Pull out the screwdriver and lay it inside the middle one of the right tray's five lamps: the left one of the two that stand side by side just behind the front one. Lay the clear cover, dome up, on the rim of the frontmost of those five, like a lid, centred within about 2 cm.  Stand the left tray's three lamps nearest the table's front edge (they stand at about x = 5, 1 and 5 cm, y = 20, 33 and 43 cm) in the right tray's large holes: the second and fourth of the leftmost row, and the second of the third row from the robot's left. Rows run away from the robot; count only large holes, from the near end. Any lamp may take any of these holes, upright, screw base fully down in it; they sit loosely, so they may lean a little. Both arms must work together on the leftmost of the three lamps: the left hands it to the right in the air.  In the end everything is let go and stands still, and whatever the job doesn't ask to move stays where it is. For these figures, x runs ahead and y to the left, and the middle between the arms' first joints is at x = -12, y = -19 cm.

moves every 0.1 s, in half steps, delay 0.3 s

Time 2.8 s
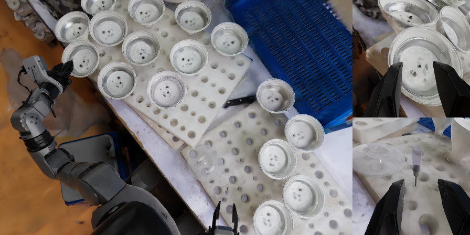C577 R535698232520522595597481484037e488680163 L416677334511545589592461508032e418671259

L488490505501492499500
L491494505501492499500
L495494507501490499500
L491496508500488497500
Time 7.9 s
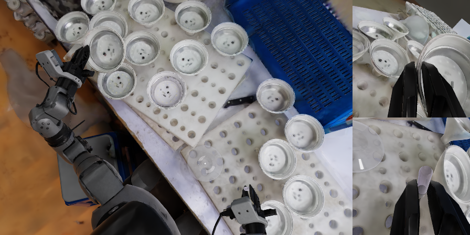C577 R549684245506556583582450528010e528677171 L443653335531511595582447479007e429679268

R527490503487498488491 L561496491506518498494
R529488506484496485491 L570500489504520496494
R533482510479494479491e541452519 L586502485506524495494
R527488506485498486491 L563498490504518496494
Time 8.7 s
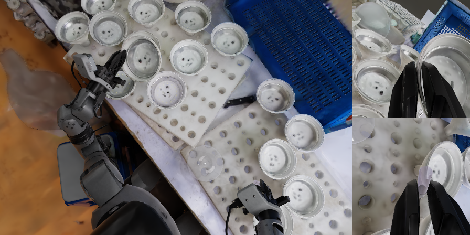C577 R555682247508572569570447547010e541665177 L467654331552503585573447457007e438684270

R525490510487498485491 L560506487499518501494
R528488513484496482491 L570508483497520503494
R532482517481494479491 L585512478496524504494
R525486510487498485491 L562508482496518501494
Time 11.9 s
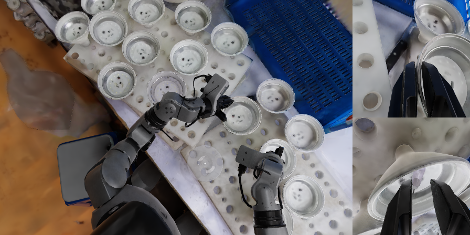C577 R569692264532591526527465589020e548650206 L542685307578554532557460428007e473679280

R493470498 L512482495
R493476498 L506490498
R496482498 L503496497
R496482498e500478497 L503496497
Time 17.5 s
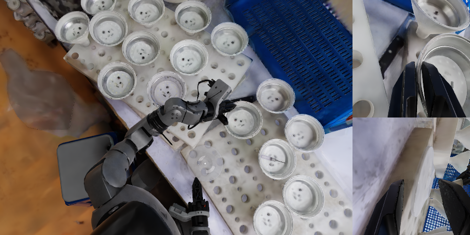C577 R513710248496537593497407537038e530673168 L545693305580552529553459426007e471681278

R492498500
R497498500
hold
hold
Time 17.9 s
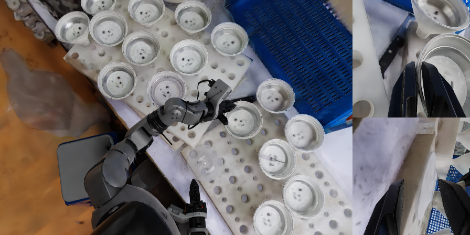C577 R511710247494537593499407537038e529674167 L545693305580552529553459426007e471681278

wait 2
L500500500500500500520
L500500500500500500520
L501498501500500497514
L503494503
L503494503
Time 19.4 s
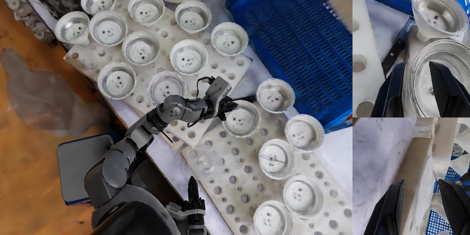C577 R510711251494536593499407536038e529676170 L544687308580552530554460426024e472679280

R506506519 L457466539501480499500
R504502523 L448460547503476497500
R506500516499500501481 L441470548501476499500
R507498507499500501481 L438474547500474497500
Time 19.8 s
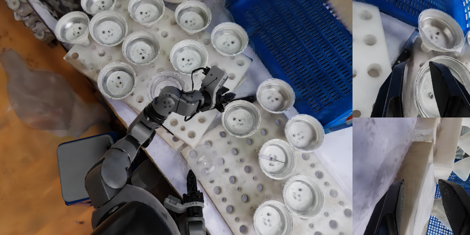C577 R509712255493536593498407536038e528679174 L539679313577551538561460431024e472676282

R505496503499502501489 L433482549500472497500
R503496503 L457488530501482499500
R503496503 L454490530500482500500
R503498503 L444490536499478499500
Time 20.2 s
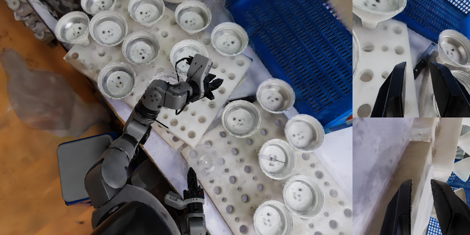C577 R510712257493537593498407537020e529679175 L528675322570550551571460442024e469676284

R503498503 L429488544499474499500
R503498503 L453492528499482499500
R503496503500500500494 L453492528499482499506
R501492501500500500494 L443496532497478500506
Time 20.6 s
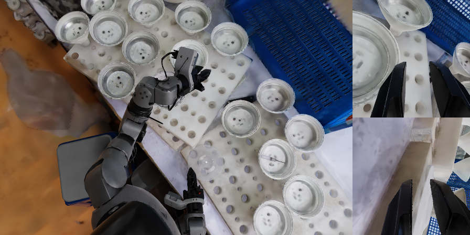C577 R510711257493537593499407537020e529679175 L518673329562550560578460452024e466676284

R501490501 L428496540497472500500e486500502
R503494500 L450496525497482500500e496500501
R503494500500500500495 L448498525497482500500
R503492500500500500495 L439500528497478503500
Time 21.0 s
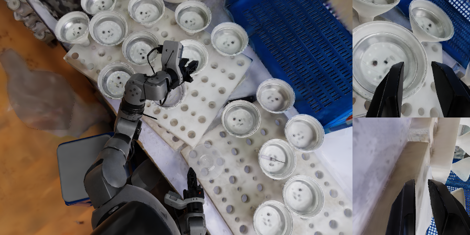C577 R510710257493537593499407537015e529679175 L509672335554550568584459464030e463676285

R503490500 L426498534496474501500
R501494499 L449500524496482501500
R501488499504500499500 L448502522494482500500
R503478500510500499500 L438504523496478501500
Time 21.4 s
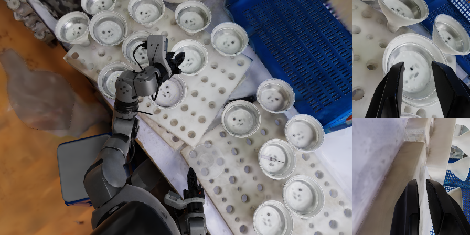C577 R510709257493536593500407536010e529679175 L498671340544551574588460476030e461676286

R503470500514500498500 L420502528496472501500
R501476501511500498500 L445502519496482501500
R503472500513500499491 L444502518496480501500
R506464500514500501491 L434502522494478502500
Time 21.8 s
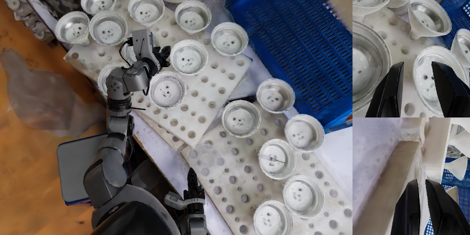C577 R510706257493533594500406533010e530678174 L488671344534553578591459489030e458675286

R506456500517500501500 L418502525493472501500
R503470500511500501500 L441502518496480501500
R500500500500500500500 L500500500500500500500
R500500500500500500500 L500500500500500500500
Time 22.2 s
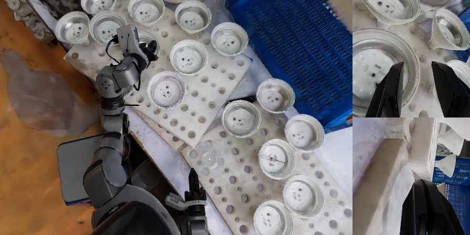C577 R511701257494525597500403525000e530677173 L477670348523555580591459502030e455674287

hold
L493500501
L496502501
hold
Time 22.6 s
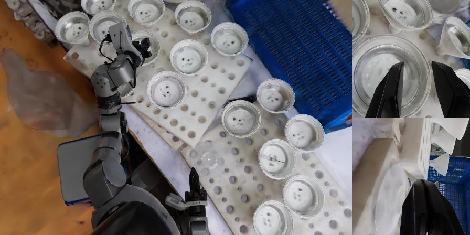C577 R511699258494524597500403524000e530677173 L475670349522555581591458504030e454673287

hold
hold
hold
hold
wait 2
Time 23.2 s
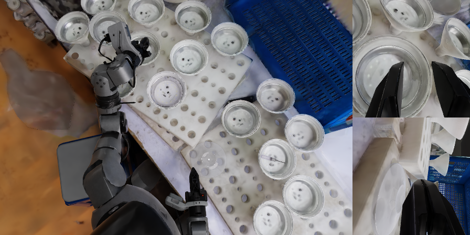C577 R511699257494524597500403524000e531677173 L475671349521555581591458505030e453673287

hold
R509502510496496496500 L481500503499494501500
R519502518491490492500 L464500508497488503500
R531508532481482488500 L448500511496484501500
R539514541474478486500 L443502514496482501500
R538516549471474486521 L447502512496482501500
R540516550470474487521 L454502511497484500500
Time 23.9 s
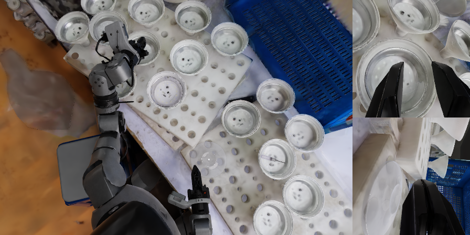C577 R514699260489528596494404527000e534674177 L470671350516557581591460510030e452672287

R534514544471478488514 L441500512497480500500
R530508537474482491500 L424500514497474500500
R529506536476484492500 L414498515496470498500
R524502524485490495500 L440500511496480498500
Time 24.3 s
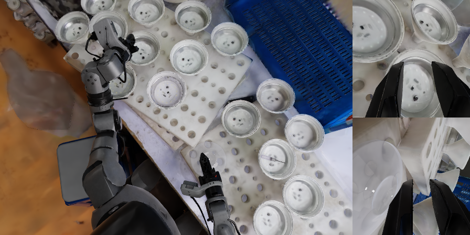C577 R520700269477544587478411540020e542668186 L461671352508559581590461519030e449671288

R526498523483492493500 L440500508496480498500
R528496526482492489500 L430502509497476500500
R535490533480490486500 L414500509497470500500
R526496520485496492500 L440500508499478499500
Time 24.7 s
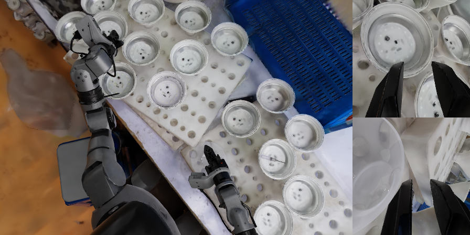C577 R522702273471555578470417548020e546664195 L450671354497561579587462532030e445668288

R526496517484496491500 L439500506499480499500
R529494520482496486500 L429500504499476501500
R534490526480492483500 L412498506499470501500
R527494516485498489500 L442500504499478499500
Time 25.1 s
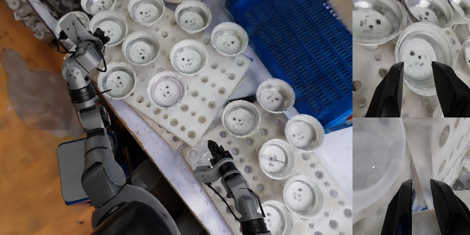C577 R525702276470565570462425554020e547660201 L438671356486562577581462544030e441666288

R528498513485498489500 L439502504499478499500
R528498513484496485500 L429502502500474500500
R530496519481494482500 L415502501500470503500
R528504513481494482500 L415506501501466501500
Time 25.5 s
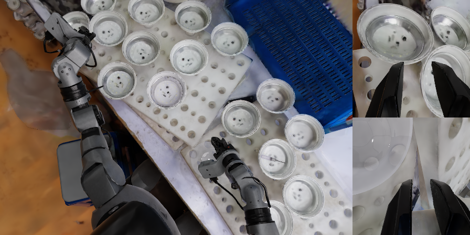C577 R528703279472575560453435559020e547656208 L427672357476563574574463556030e438663287

R526510511481494485500 L413508502501464501500
R524508508485496486500 L431506500501470501500
R522510507488498489500 L443514500498470504500
R518514505492498491500 L453520502500468503500
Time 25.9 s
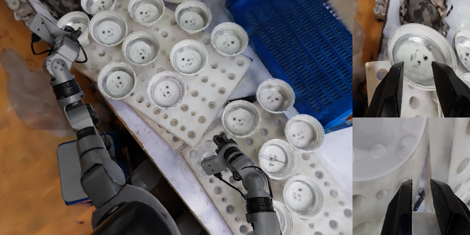C577 R531705280477584549443448563020e545654214 L413673358462563568562463569030e436659288

R514514504496500493500 L463518501501472504500
R510512502500502494500 L473514500500478506500
R499502493 L487504501500488506500
R492496485 L493504498498494504500
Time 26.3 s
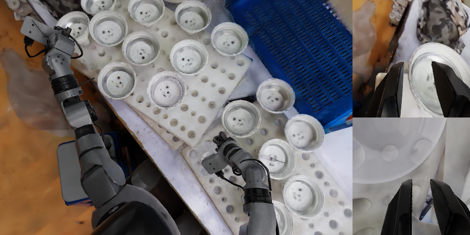C577 R532709279479589541438455564020e543654217 L405677358451564560549464579030e437656289

R486492478 L492494500
R481492479 L494494500
R485490484 L497494500
R491490490 L497492500
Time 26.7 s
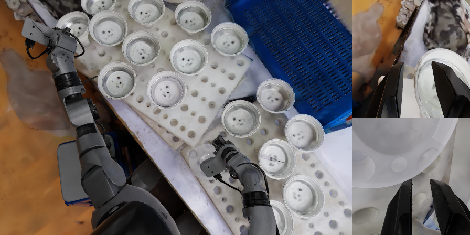C577 R530711276479588543439454565020e544655214 L403678358447563557545464582030e438655289

R497492497e502508490 L497494500
R504492504e500508494 L497496500
R508470509
R508450509503502497500
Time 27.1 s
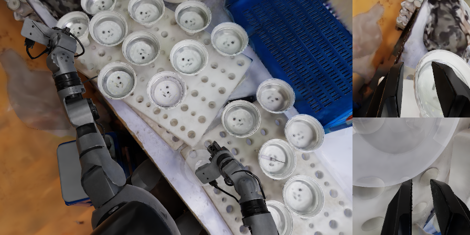C577 R527711272479588542439454565020e546656211 L403677358447562557546464581030e438655289

R507442507515508505500
R505442506525514513500
R505454493532518517500
R501460483534518520500
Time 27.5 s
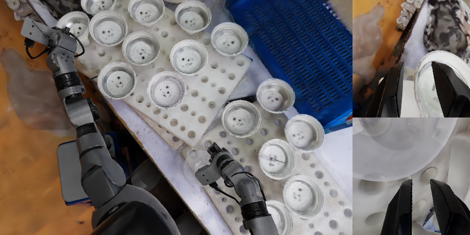C577 R527707271480588543439455565020e547656207 L403677358446562557546465582030e438655289

R501468465534518520518
R498470453534516520518
R495474446530518519510
R489474443526518517500
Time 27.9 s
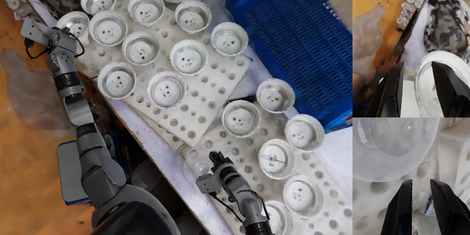C577 R527704265474577558454438563028e548657194 L403677358446562557546465582030e438655289

R492476464519512512500
R488482465518514511500
R481492458518520514500
R477502456519526512500
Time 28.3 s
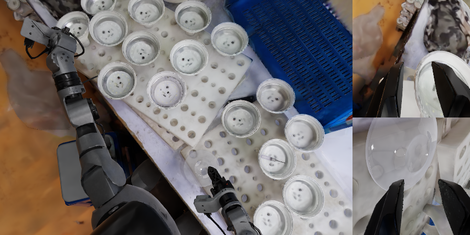C577 R524702252472566569470425559037e545657178 L403677358446562557546465582030e438655289

R472504471525526510500
R471512488527526506500
R476518497523524501500
R484514503520518498500
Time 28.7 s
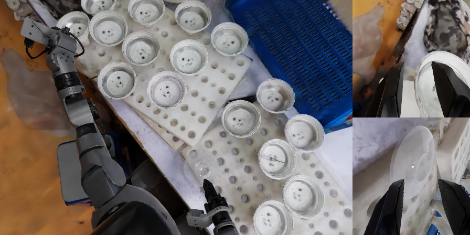C577 R519703244476556579486417555037e540658169 L403677358446562557546465582030e438655289

R490516504516514497500
R493518504510512496500
R493518504509510498500
R493516501509510498500e472528493
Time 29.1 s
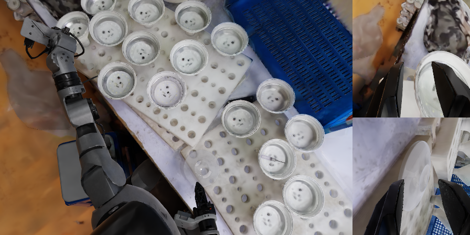C577 R514706244485545588495411545037e534665165 L403677358446562557546465582030e438655289

R494514500506508498500e475522493
R494512502507506496500
R496510504507506496500
R494512502506506498500
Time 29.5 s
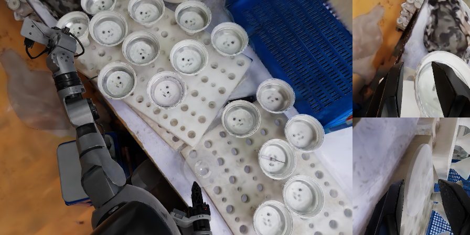C577 R512708245490540591499409540037e530670165 L403677358446562557546465582030e438655289

R496510498
R497506497
R497506497
R497506497
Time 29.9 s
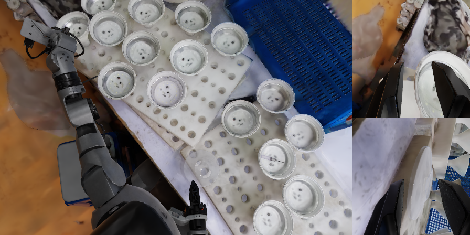C577 R511709246494536593499407536037e527673165 L403677358446562557546465582030e438655289

R497506497
R496502498
R497502500
hold
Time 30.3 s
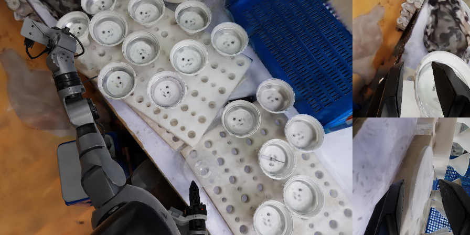C577 R511710246494536593498407536037e527673165 L403677358446562557546465582030e438655289

hold
hold
hold
R500502503500494500500
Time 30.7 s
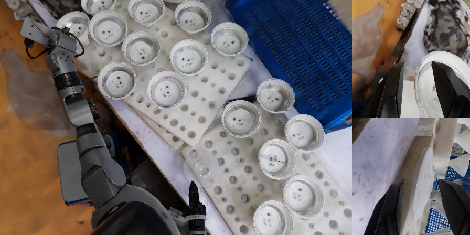C577 R511710246494536593498407536037e527673165 L403677358446562557546465582030e438655289

R500504503500486500500
R497508505500476503500
R497510505500470503500
R497510505498468504500
R498510504497470503500
R494508514498480504500
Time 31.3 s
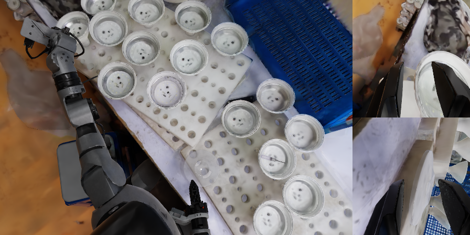C577 R511711247482536592492407535037e531672167 L403677358446562557546465582030e438655289

R490506525498490504500
R490502533
R492500534
R500496521500502500481
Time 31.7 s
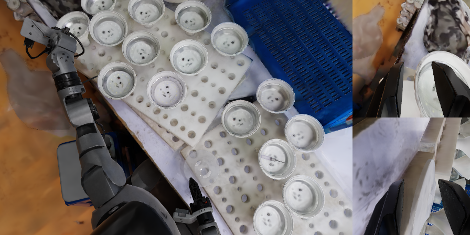C577 R509712249469536588488407534037e534671172 L403677358446562557546465582030e438655289

R506492510500502500481
R508494503500502500490
R507492505
R507488505500502500494
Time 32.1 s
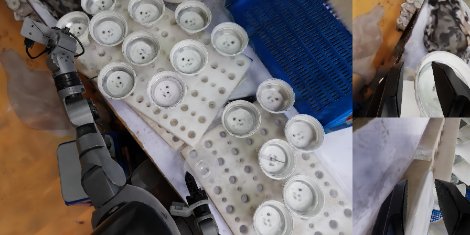C577 R507712253468536587488407534021e534674174 L403677358446562557546465582030e438655289

R507484505500502500494
R508482506500502500491
R510480505500502500494
R510470505508502503494
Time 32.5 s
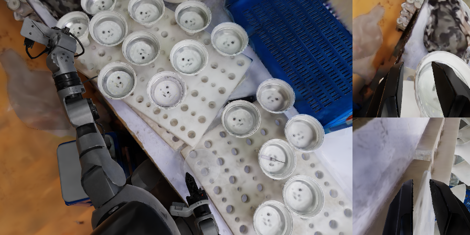C577 R507711253467537587488407535016e535673174 L403677358446562557546465582030e438655289

R508460503515504505500
R511446503521504508490
R514436504524502508492
R540430499522502510493
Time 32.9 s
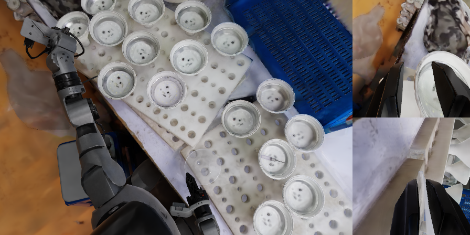C577 R507707253467534588489406532009e536671173 L403677358446562557546465582030e438655289

R564428494518502511493
R579436486515506511493
R576442483516508512493
R576450483516510512493
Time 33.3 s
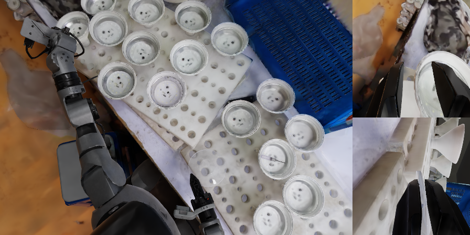C577 R513698252467523592493403522008e537666170 L403677358446562557546465582030e438655289

R556462491512508508493
R553462482512512508493
R558458469512518508493
R572454460514522509493
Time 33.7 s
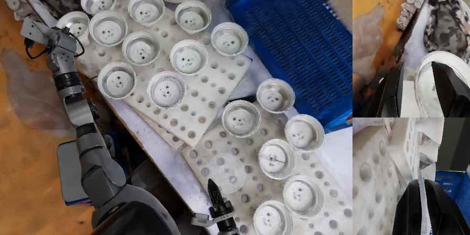C577 R524691248469515594499401516008e539657167 L403677358446562557546465582030e438655289

R551462476511516506493
R544466469511520506493
R545464454509526508493e479458473
R547462447508530506493
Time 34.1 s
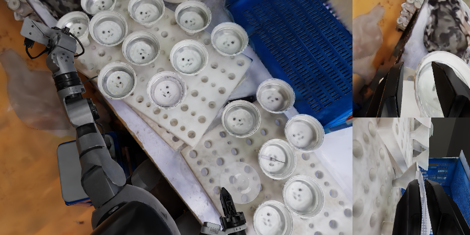C577 R533686242477510597505401511008e538651163 L403677358446562557546465582030e438655289

R548460449510530505493
R550462450510528502493
R544472456507526502493
R540484464505522503493
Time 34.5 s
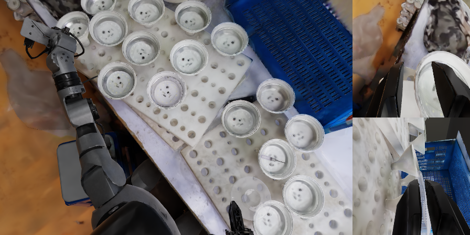C577 R538682232492507599512401508008e535644160 L403677358446562557546465582030e438655289

R539492471505518503493
R538496474504516502493
R535498477503514500493
R531498481501512501493
